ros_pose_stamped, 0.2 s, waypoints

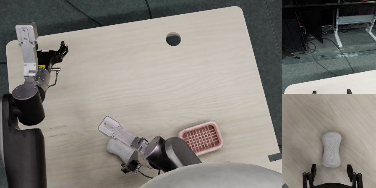R 235 53 60, 15 29 -95, 74 -67 -9, 69. L 566 244 144, 80 -10 -58, -12 -99 1, 69. Camera 147 42 1092, 25 -4 -97, -15 -99 0
right_pose: {position: {x: 0.2354, y: 0.0528, z: 0.0601}, orientation: {x: -0.903, y: -0.396, z: -0.128, w: 0.104}}
right_gripper: {position: 0.0694}
left_pose: {position: {x: 0.5665, y: 0.2438, z: 0.1441}, orientation: {x: 0.889, y: -0.052, z: 0.455, w: 0.033}}
left_gripper: {position: 0.0694}

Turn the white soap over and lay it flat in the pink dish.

right_pose: {position: {x: 0.2386, y: 0.0604, z: 0.0421}, orientation: {x: -0.904, y: -0.396, z: -0.128, w: 0.103}}
